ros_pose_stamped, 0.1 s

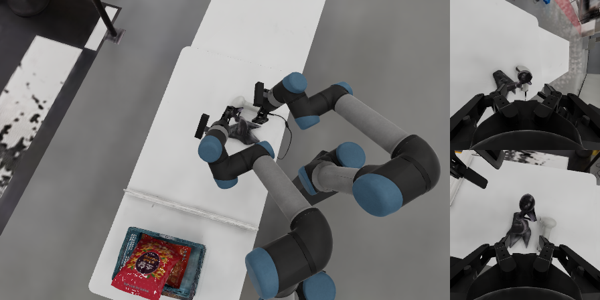R 405 -325 174, 39 11 -92, 23 -97 -2, 66. L 503 -236 224, 3 -69 -72, -11 -72 69, 85. Camera 346 234 1425, 10 -28 -96, -95 -32 0
right_pose: {position: {x: 0.4045, y: -0.3253, z: 0.1744}, orientation: {x: -0.972, y: -0.111, z: -0.203, w: 0.036}}
right_gripper: {position: 0.0660}
left_pose: {position: {x: 0.5030, y: -0.2360, z: 0.2245}, orientation: {x: 0.926, y: -0.043, z: 0.036, w: 0.373}}
left_gripper: {position: 0.0846}

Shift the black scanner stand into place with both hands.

right_pose: {position: {x: 0.4049, y: -0.3254, z: 0.1745}, orientation: {x: -0.972, y: -0.111, z: -0.203, w: 0.035}}
right_gripper: {position: 0.0661}
left_pose: {position: {x: 0.5039, y: -0.2290, z: 0.2297}, orientation: {x: 0.926, y: -0.042, z: 0.037, w: 0.372}}
left_gripper: {position: 0.0850}
